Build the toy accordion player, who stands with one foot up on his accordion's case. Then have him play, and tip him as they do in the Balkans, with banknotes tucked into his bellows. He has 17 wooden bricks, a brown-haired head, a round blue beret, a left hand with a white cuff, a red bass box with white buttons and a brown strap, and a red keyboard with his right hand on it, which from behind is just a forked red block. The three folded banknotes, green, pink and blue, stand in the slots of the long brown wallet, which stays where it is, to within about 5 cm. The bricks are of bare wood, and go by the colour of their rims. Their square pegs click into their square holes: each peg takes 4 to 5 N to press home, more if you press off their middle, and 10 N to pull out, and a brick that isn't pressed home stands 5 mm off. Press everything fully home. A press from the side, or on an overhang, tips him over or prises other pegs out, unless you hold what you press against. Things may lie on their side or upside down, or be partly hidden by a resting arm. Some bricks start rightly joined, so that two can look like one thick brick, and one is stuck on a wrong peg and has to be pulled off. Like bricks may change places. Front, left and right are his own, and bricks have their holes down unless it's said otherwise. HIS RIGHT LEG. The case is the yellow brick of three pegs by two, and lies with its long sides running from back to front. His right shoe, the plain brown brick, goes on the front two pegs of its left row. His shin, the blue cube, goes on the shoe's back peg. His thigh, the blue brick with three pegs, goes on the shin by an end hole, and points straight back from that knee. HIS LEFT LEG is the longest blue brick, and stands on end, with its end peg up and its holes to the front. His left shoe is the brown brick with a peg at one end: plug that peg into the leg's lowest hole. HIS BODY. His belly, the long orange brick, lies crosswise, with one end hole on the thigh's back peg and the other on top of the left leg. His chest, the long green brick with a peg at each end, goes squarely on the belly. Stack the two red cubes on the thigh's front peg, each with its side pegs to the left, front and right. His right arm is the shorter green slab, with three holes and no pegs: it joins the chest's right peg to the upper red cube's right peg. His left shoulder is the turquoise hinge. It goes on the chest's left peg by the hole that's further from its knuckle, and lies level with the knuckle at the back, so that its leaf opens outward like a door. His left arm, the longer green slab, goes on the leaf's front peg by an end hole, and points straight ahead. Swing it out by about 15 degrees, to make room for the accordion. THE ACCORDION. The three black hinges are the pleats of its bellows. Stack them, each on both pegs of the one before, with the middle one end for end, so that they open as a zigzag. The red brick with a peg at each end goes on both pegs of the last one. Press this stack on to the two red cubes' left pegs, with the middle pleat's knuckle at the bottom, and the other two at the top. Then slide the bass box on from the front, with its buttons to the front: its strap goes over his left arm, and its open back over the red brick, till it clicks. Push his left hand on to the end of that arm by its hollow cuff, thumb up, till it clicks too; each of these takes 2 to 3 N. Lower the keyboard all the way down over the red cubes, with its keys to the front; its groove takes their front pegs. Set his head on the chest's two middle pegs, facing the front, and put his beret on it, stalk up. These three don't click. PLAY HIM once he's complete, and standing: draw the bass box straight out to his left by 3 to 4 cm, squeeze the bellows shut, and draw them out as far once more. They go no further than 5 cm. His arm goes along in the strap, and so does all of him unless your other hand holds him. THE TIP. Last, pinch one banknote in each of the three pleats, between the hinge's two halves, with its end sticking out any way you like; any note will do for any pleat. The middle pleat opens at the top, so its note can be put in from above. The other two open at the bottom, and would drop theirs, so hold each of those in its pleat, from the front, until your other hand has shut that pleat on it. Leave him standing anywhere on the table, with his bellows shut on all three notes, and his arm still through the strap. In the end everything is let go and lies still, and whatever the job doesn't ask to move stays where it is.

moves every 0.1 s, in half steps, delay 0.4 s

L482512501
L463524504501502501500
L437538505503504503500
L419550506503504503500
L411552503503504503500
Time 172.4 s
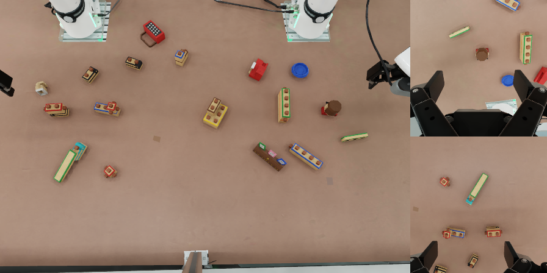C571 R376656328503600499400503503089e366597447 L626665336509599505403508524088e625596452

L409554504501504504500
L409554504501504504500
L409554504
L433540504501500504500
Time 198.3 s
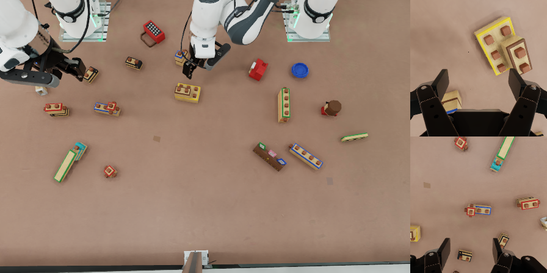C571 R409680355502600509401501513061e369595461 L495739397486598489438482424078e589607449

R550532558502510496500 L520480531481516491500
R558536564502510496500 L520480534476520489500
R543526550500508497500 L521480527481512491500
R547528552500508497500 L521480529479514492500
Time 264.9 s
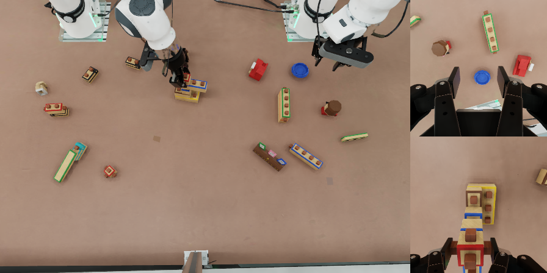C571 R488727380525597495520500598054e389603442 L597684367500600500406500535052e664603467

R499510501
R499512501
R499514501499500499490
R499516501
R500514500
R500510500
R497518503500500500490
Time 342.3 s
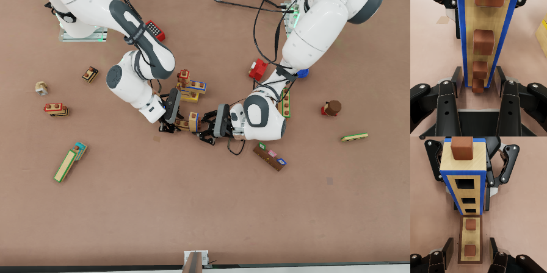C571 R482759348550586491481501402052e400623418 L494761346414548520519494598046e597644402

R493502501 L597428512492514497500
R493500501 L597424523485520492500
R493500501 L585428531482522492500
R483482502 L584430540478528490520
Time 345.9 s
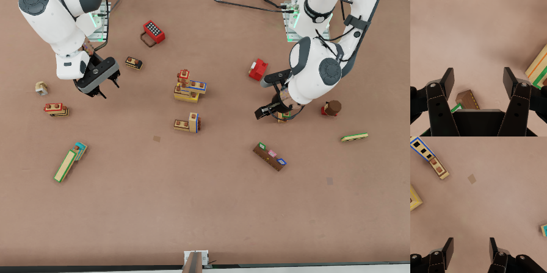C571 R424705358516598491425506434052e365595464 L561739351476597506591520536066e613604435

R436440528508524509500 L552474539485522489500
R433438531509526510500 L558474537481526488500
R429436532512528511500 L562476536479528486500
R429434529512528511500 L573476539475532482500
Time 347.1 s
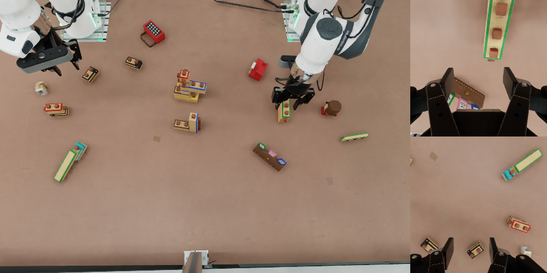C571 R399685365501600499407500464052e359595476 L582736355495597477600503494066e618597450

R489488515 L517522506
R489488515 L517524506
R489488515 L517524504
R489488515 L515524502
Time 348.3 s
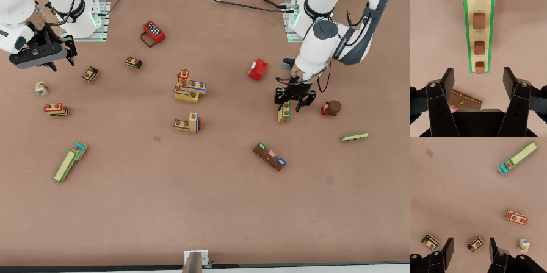C571 R398683367500600501406500466052e358595478 L585743356497597474600500490066e619599445

L513502499
L513502499
L511502501
L513502502
L511502501
L510504502
L510502502
L510502502
L510502502
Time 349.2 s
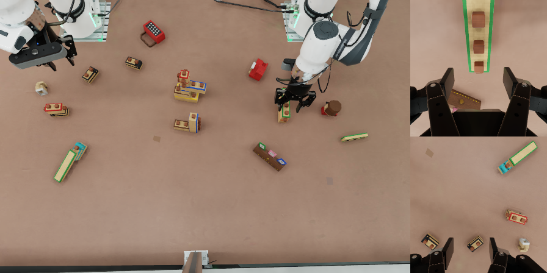C571 R398683367500600501406500466052e358595478 L585743356497596474600500491066e619599445

L510502502
L508502503
L507502502
L504502504
L501502504
L501502504
L501502504
L501502504
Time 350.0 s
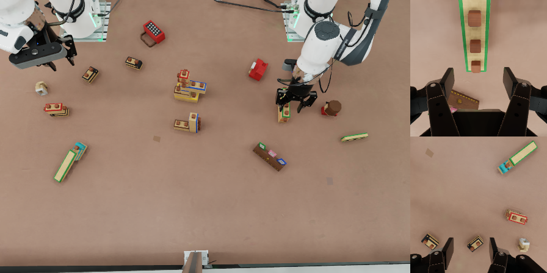C571 R398683367500600501406500466052e358595478 L586743355498596474600500491066e619599445

L501502504
L501502504
L500520500
L500534497
L497538494
L496538487
L495536483
L495530483
L494524484
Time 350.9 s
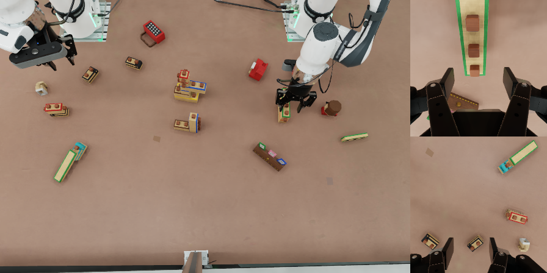C571 R398683367500600501406500466052e358595478 L587746356498597474600499491066e619600443

L491520487
L489518488
L489518488
L491514490
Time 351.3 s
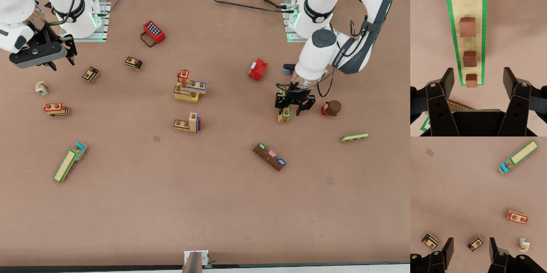C571 R398683367500600501406500466052e358595478 L588751355498597475600500491066e618602437

L492510491
L493504493
L492500494
L493498495
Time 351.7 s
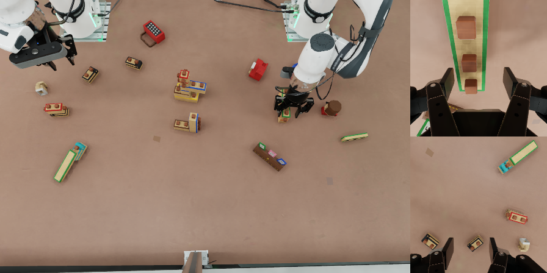C571 R398683367500600501406500466052e358595478 L587754354498597475600500491066e617603434

L493496495
L493496495
L493496495
L493498495
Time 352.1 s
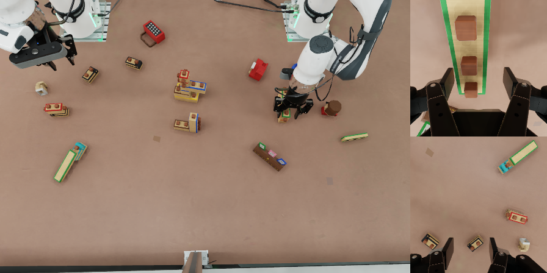C571 R398683367500600501406500466052e358595478 L587755354498597475600500491066e617604433

L493498495
L494498497
L496498496
L496498496
L497498497
L497498497
L497498497
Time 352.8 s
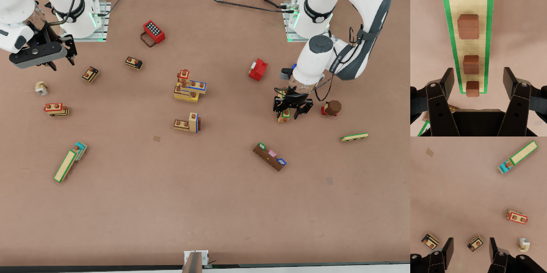C571 R398683367500600501406500466052e358595478 L587755353498597475600500491066e617604433

L497498497
L497498497
L497498497
hold
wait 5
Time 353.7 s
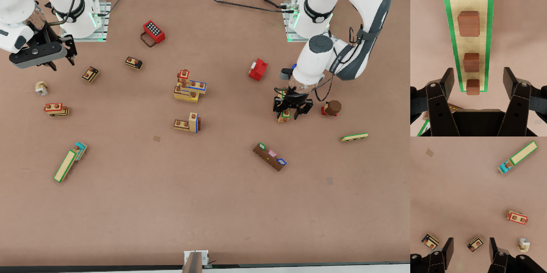C571 R398683367500600501406500466052e358595478 L586755353498597474600500491066e616604433

L500500500500500500460
L500500500500502500460
L500500500500502500460
L500502500500502500460
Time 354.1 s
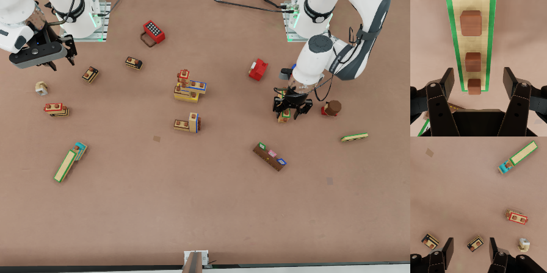C571 R398683367500600501406500466052e358595478 L586754353498597474600500491066e616604433

L501502501500502500465
L501502501500500500468
L501502501500500500468
L501502501500500500468
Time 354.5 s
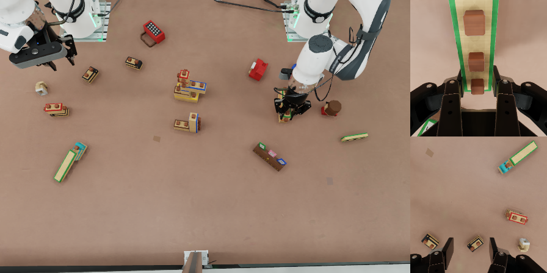C571 R398683367500600501406500466052e358595478 L586754353498597474600500491032e616604433

hold
hold
hold
hold
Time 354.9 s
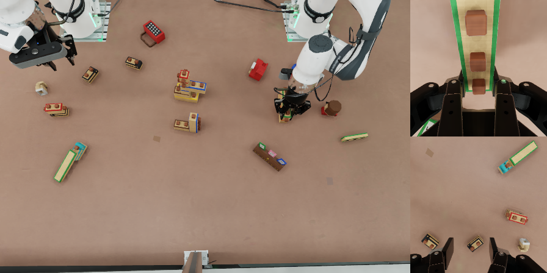C571 R398683367500600501406500466052e358595478 L586754353498597474600500491032e616604433

R519508491499488496500 L501480501
R539516484498476491500 L501460501
R555524477498466489500 L486434499
R562530473498460486500 L475408499
R561532475501462486500 L473398500502504496490
R561530475502464485500 L460398501500506494490
R559528476502466485500 L449408503502506496490
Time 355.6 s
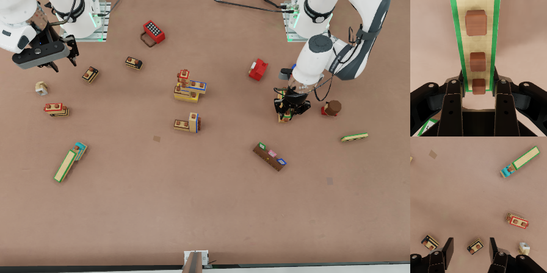C571 R401684366501600498409500459052e358595477 L585753352497597474600502492032e616603435

R561524475502466485500 L439418504502506496490
R549516480502474487500 L453440505503506497490
R551514478502474487500 L443448503503506497490
R554514476502472485500 L435450502503504497490
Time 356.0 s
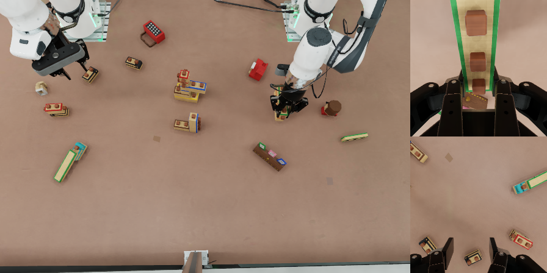C571 R408689362506600497418503444052e359595473 L577742351496596473600501492032e617601441

R560516470501468483500 L422448500504504496490
R551512473502474487500 L435454502
R551514470502474487500 L429454502
R557514470502472487500 L425458501504500499490
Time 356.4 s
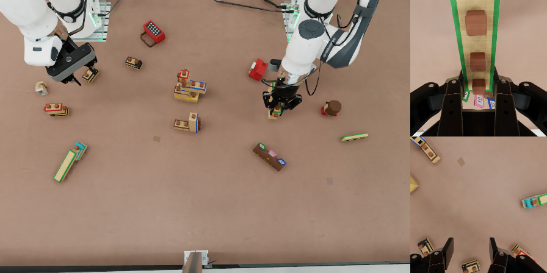C571 R414692361510599497426505433052e361594469 L569735350496596473599501489032e616599445

R562516468502468485500 L415456499
R552512471502474487500 L429466499
R553514469502474487500 L425468498506502500490
R554516467501472486500 L421468496507502499490
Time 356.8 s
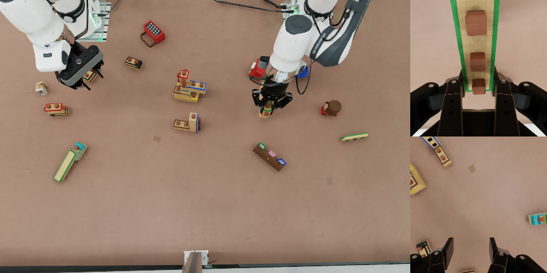C571 R419694358514599497434507425052e362594466 L560730349497596473599500488032e614599446

R561516466501468483500 L414466494507502499490
R551514470502476487500 L427470496507502499490
R553514469502474487500 L421468496506502500490
R557516467501472486500 L418466496507502499490
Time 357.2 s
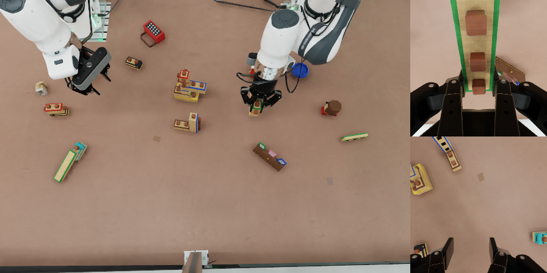C571 R425697356518598498445509417052e365595461 L549725348496596473599500487032e612600445

R563518465499468484500 L410462496506502497490
R553514469499476487500 L425468498
R554516467501474489500 L422466498
R557516467501472486500 L421466493
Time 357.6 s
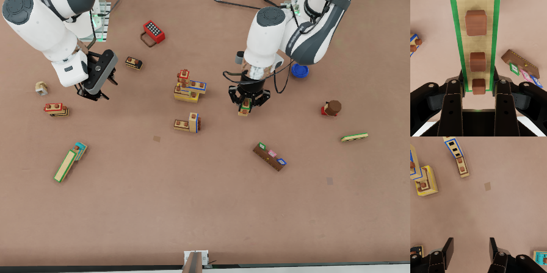C571 R431700353523597500458510410052e368595456 L537721347495596473599501485032e609602442

R563518465499468484500 L414462492503502497490
R554514467501474486500 L428466492
R555516466501474486500 L424466493503504497490e479524465
R561518466501472486500 L420466492503504497490e476528462
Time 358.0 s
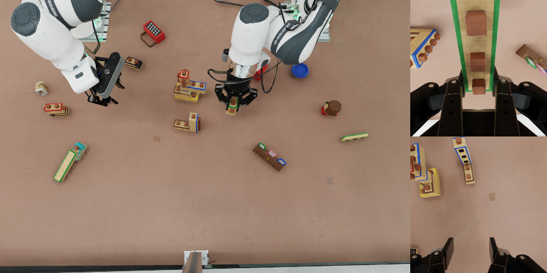C571 R437702351527596502470510405052e372596452 L526717346495597474599501485032e605604439

R565520465499468484500 L413464490503504497490
R557516470502474487500 L431468490
R564520469501470486500 L427480488504504499490
R574522465501464483500 L420490489504504496490
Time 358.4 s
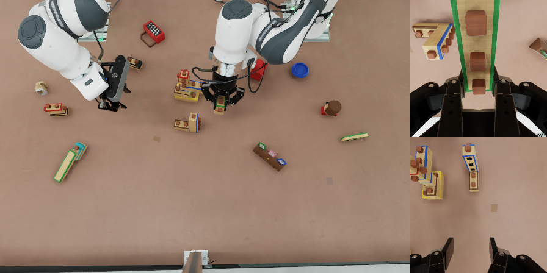C571 R443705348531595505483510402052e375598447 L514713346495596474599501483032e602607436

R568518471502468485500 L431494492504504496490
R575524467502462482500 L441512494
R580528463502456482500 L456528496
R587530459502452479500 L476532497
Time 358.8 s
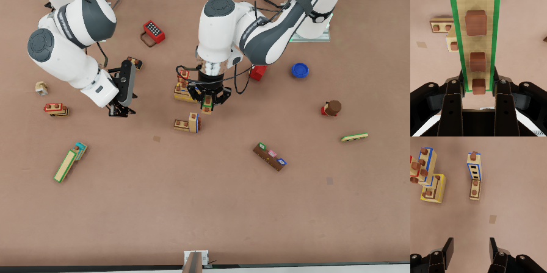C571 R449708345534594507498508400052e380601441 L504711344494597474598501481032e598611431

R587530456502454479500 L487528498
R573524461504462480500 L492514497
R565520465504468480500 L493498495
R557514470504472483500 L493486495
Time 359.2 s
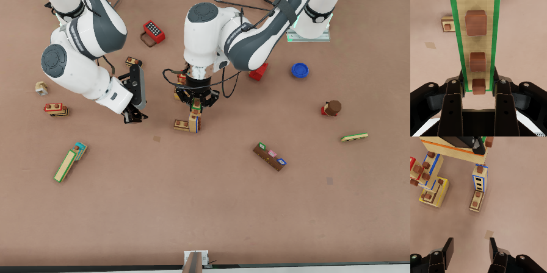C571 R458712342536592512518506402052e385605434 L497716344495597476598500480032e593615427

R554508476504474483500 L494484500
R549504480504476483500 L494484500
R542502484505480485500 L496484501
R538502485505484485500 L496486501
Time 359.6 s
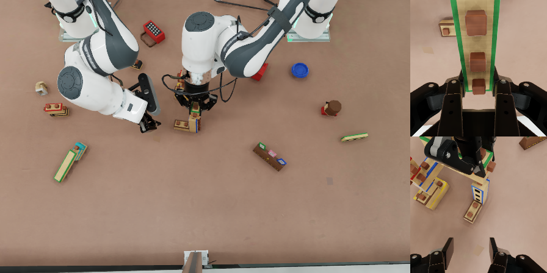C571 R466716337538591517534503406052e389611426 L496720343496597477598499481032e592618425

R533502486506484486500 L499488501
R535502488506484486500 L499488501
R535504488506484486500 L499488501
R532502487506488486500 L499488501
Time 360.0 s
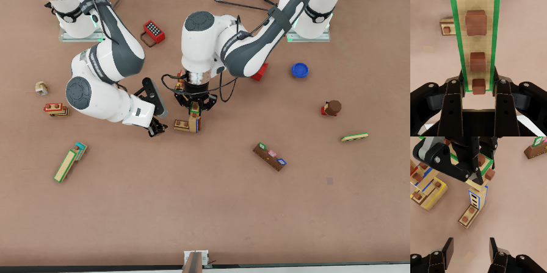C571 R470718335538590519542501409052e391614423 L496719343496597476598500481032e592618425

R526502490506490486500 L499488501
R520498492508494488500 L499488501
R517496495508494488500 L499490501
R519494497508496488500 L500492503
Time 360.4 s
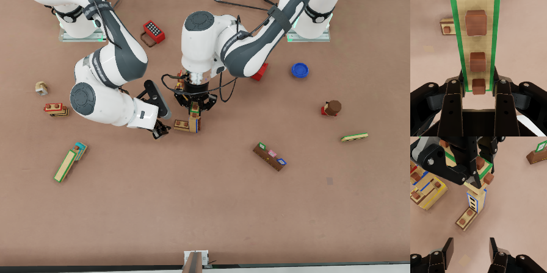C571 R473719334539590521547500412052e393617420 L496719343495597476598500481032e592618425

R519494497506496489500 L503496506
R520494498506496489500 L503498506
R517494498506496489500 L504498507
R517494498506496489500 L504498507
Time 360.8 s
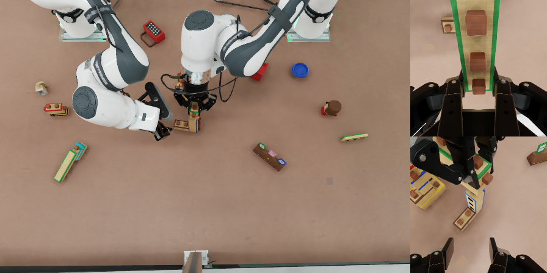C571 R473719334539590521548500412052e393618419 L495718342495597476598500481032e592618425

R517494498506496489500 L504498507
R517494498506496489500 L504498507
R517494498506496489500 L505498506
R513496496506496492500 L504498504
R509500495505496493500 L503496503
R506502495 L504496502
R504502499 L504496502
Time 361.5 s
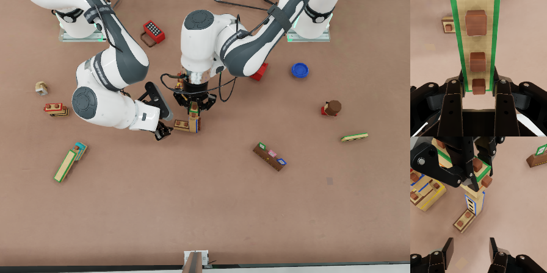C571 R474719334541589523549500413052e393618419 L495718343495597476598500481032e592618425

R504500502 L504498502
R504500502 L504498502
R503498503 L504498502
L504498502
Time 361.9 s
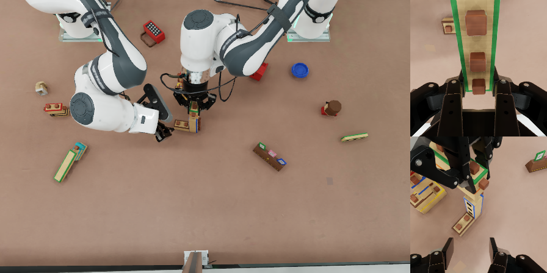C571 R475719333542587525550500413052e393619417 L495718343495597476598500480032e592618426

L504498502
L504496502
L501496501
L503496500
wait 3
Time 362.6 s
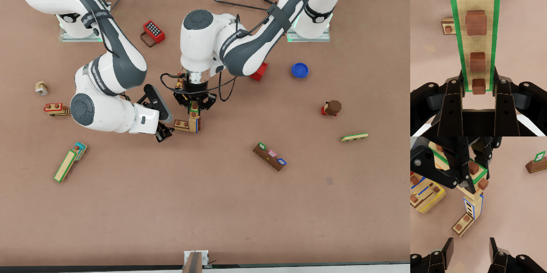C571 R475719333543587525550500413052e393620417 L495718343496597476598500480032e592618426

L500500500497502500490
L496504498496502501490
L494506500493502501490
L490508501494502503490
L491512502
L490514504
L493516504
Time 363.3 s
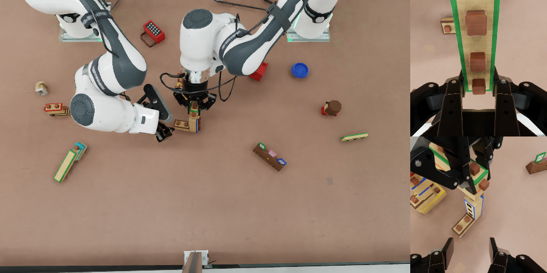C571 R475718333543587525550500413052e393620417 L495718343496597475598498479032e592618426

L493516504
L493514504
L491514502
L491512502
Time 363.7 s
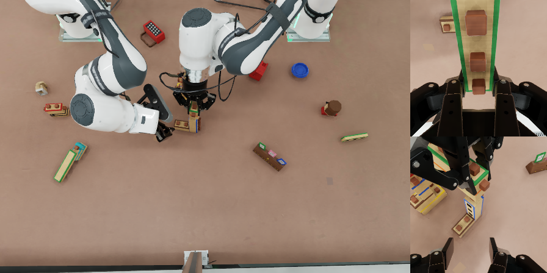C571 R475718333543587525550500413052e393620417 L495718343497596474598498479032e592618426

L494512503
L496510501
L496508498
L496508498
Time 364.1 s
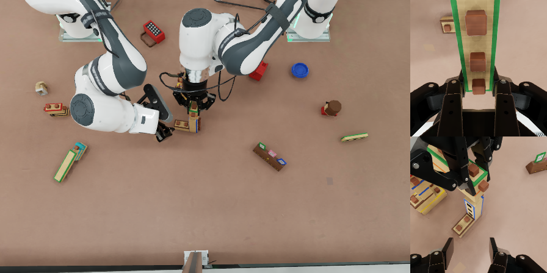C571 R475718333543587525550500413052e393620417 L495718343496596474598498479032e592618426

L496508498
L496508498
L496508498
L497508500
L499506499
hold
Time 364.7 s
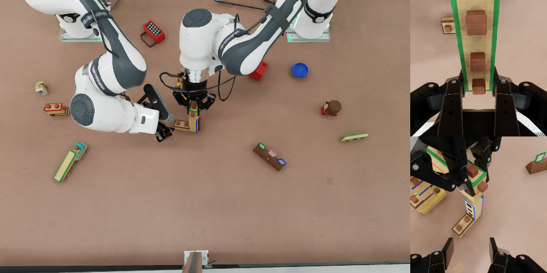C571 R475718333543587525550500413052e393620417 L495719343496596474598499479032e592618426

hold
hold
hold
L500504500
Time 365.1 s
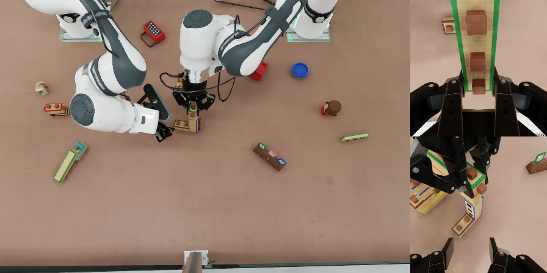C571 R475718333543587525550500413052e393620417 L494720343495596473598500479032e591618426

L500508500
L500512500
L501514501
L500516503
L500516503
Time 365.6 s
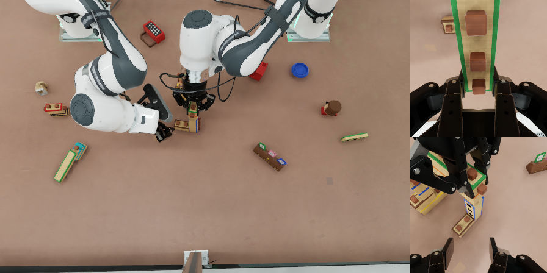C571 R475718333543587525550500413052e393620417 L494720343495596473598499479032e591618426

L501522504
L504532507503500497490
L507542510
L506548513504500496490
